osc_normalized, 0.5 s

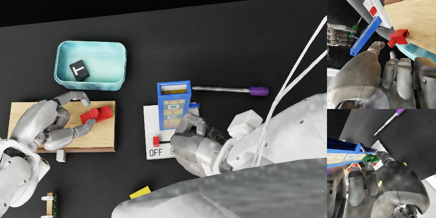R 371 -47 152, 75 -18 -64, -14 -98 10, 17, tips -42 -83 194, -42 -109 196, -24 -79 96, -4 -83 91, 16 -88 80. L 455 177 103, 15 -81 -57, 98 18 0, 32, tips -45 74 197, -44 113 197, -25 76 99, -5 79 94, 14 82 84. Camera 191 54 871, 31 -5 -95, -17 -99 0

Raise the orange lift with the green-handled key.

[-0.049, 0.004, 0.015, 0.000, 0.000, 0.000, 0.80, 0.000, 0.000, 0.000, 0.000, 0.000, 0.000, 0.000, 0.000, 0.000, 0.000, 0.000, 0.000, 0.000, 0.000, 0.000, -0.003, 0.022, 0.040, 0.000, 0.000, 0.000, 0.28, 0.000, 0.000, 0.000, 0.000, 0.000, 0.000, 0.000, 0.000, 0.000, 0.000, 0.000, 0.000, 0.000, 0.000, 0.000]
